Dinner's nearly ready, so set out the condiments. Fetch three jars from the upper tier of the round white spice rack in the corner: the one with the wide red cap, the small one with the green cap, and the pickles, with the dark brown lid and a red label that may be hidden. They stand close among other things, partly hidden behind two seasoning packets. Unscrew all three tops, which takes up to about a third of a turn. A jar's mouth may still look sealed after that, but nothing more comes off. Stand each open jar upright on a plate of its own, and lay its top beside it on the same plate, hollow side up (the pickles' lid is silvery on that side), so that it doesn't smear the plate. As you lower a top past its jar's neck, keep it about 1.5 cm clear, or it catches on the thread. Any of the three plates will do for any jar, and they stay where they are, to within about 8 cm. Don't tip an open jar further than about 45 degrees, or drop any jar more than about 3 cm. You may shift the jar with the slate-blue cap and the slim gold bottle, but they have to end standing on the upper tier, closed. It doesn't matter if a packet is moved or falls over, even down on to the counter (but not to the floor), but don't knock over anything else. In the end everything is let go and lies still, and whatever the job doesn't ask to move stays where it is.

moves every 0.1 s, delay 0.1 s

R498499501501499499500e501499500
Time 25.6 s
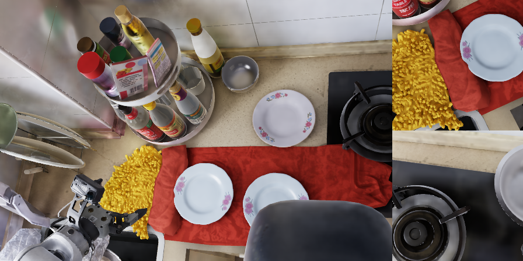C564 R569730354499563578600501500121e581742244 L391721298538559571586505450121e390726190

R492495505503497498500e502498502
R483490509505493495500e504496504
R474484513508489493500e506493507
R465481516510486492500e509490508
R456481515512483490500e511488509
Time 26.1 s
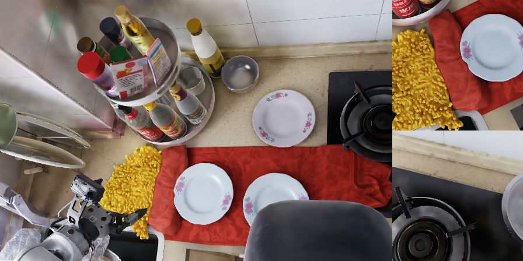C564 R561724358494555583599493512121e583740246 L391721298538559571586505450121e390726190

R447481512513479489500e512487509
R439485507513477490500e513485510
R435489501513475491500e514483510
R431496492512473491500e515481509
R432504483510472492500e516480509
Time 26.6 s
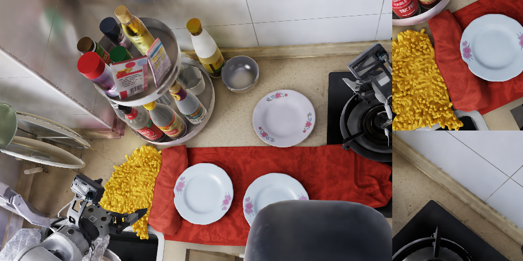C564 R529716362465537586583471547121e589733250 L391721298538559571586505450121e390726190

R435512473508471494500e517479507
R442519466505471496500e517478506
R451526459502471498500e517477505
R462530454499472499500e517477503
R473532451496474501500e516478501
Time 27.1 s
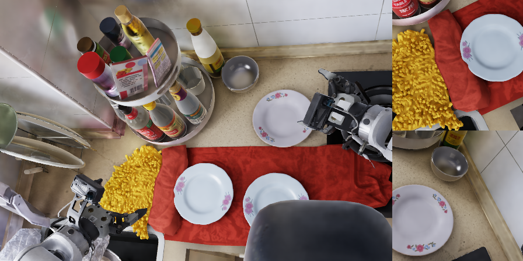C564 R497723346425530559546460579121e598723253 L391721298538559571586505450121e390726190

R484530451493477503500e515478500
R495528452491480504500e515479498
R504524455489483505500e514480497
R510520460488486506500e513481496
R514514466488489506500e512483496
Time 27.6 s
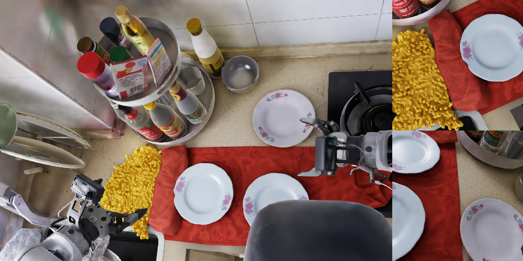C564 R489735320406527520514477596121e605713253 L391721298538559571586505450121e390726190

R517510472488491506500e510485495
R518506478488494506500e509487495
R518504484490496506500e508489495
R515502488492497505500e506491496
R512502493494499503500e504494497
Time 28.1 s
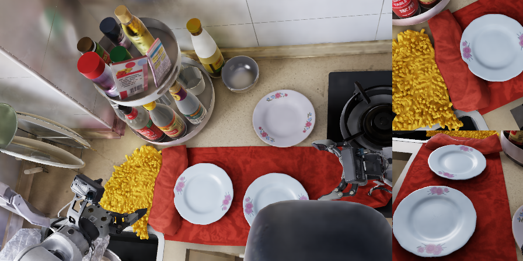C564 R496738307401516502502498600121e609706251 L391721298538559571586505450121e390726190

R507501496496500502500e503496498
R504501499e501498499
hold
hold
hold
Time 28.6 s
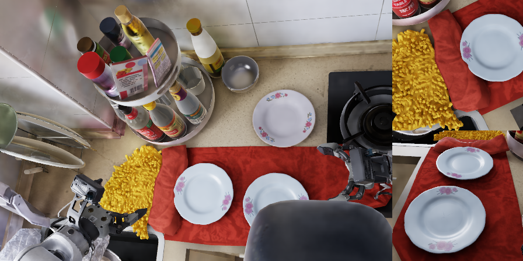C564 R499739305401513501501502600121e610705250 L391721298538559571586505450121e389726190

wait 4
L500498500500500500460
L500496500500500500460
L500497500500500500465e494488492
L500499500500500500484e495489492
L499502498499500501494
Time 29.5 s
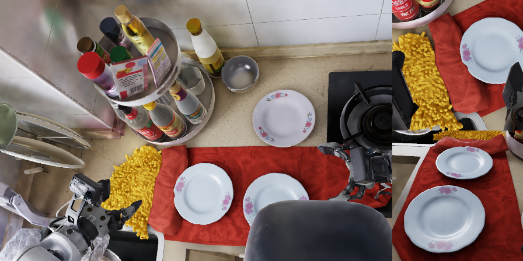C564 R499739305401513501501502600121e610705250 L391720298539558571586504450077e388724189

hold
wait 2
L500500502e497499502
L499498506499501499500e492497506
L497496512498502498500e483494513
L495494519498503497500e477491520
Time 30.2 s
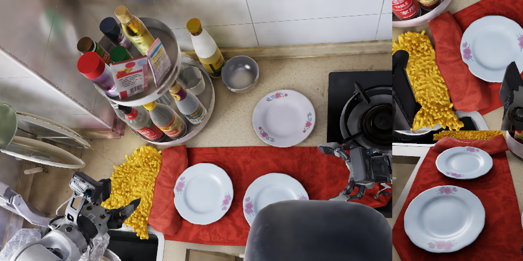C564 R499739305401513501501502600121e610705250 L391720300539560570586504449074e385722190

L494492525497504496500e472487526
L494489530496504496500e468482532
L493487534494503498500e467476537
L493484538493502499500e467470541
L492480541493502499500e469464544
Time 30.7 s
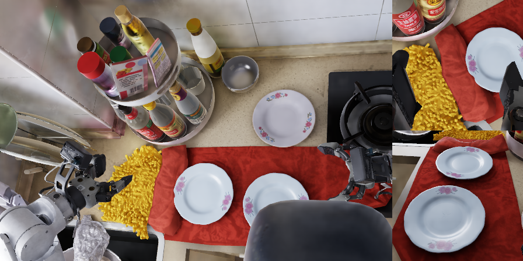C564 R499739305401513501501502600121e610705250 L388715314546563563583495445074e371712205

L491477542492501500500e473458546
L490474542492499502500e479453546
L491469542493497504500e485449545
L491465541493495505500e492446543
L490460538494494506500e498444540
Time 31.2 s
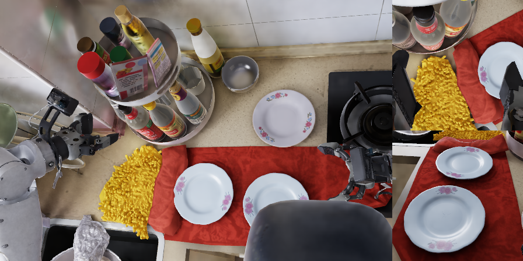C564 R499739305401513501501502600121e610705250 L383702336543572554584490447074e361690227

L490457535496493507500e504444535
L492456532497492507500e509447531
L493455527498492506500e513449525
L492452522500491507500e515454519
L494456518501492506500e516462515
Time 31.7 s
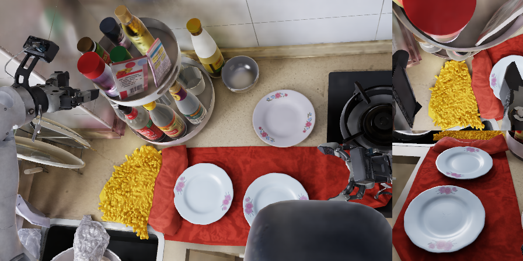C564 R499739305401513501501502600121e610705250 L379680352526580554591497460074e364664243

L497464513501494504500e515469512
L497473508501495503500e511478507
L498483504500496502500e507487504
L499493502e503495502
L500498501
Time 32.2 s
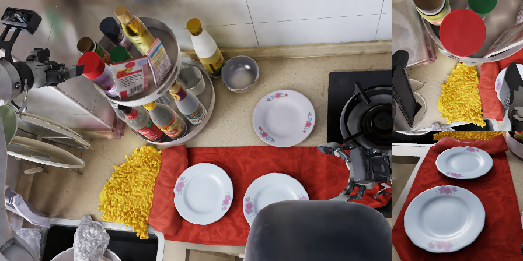C564 R499739305401513501501502600121e610705250 L378666357516580557595504468073e369651248

hold
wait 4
L501504503
L503508505
L503510506
L503511506
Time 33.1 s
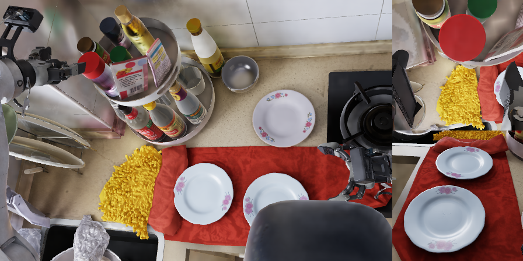C564 R499739305401513501501502600121e610705250 L379668359517580557595503468073e370651249

L503512506
L504512507
L503512507e503494500
L503511506e503493499
L501506502
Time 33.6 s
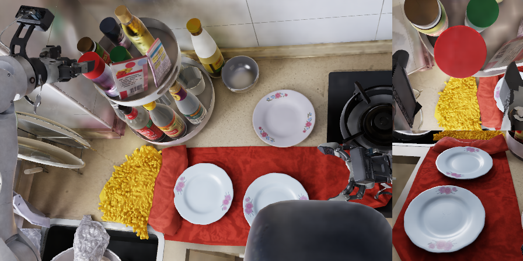C564 R499739305401513501501502600121e610705250 L381673362517580557595503469073e370650250

L502505502
L503506504
L503507504
L502507504
L502507504
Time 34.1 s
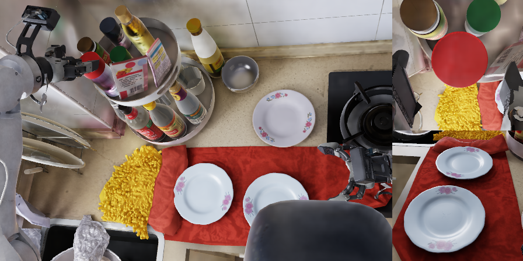C564 R499739305401513501501502600121e610705250 L382676364516580557595503469073e371650251

L501507503
L501506503
L501505503
L501505502
L500505502
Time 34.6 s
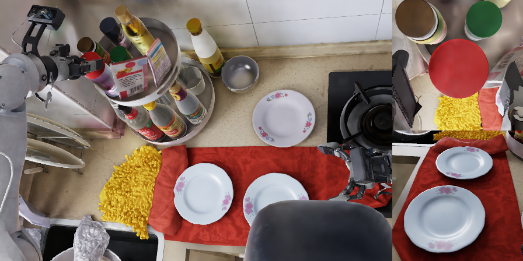C564 R499739305401513501501502600121e610705250 L382678366516580557595503468073e371650252

L501505502
L501505502e502495500
L501504502e502495500
L500503502
L501502502
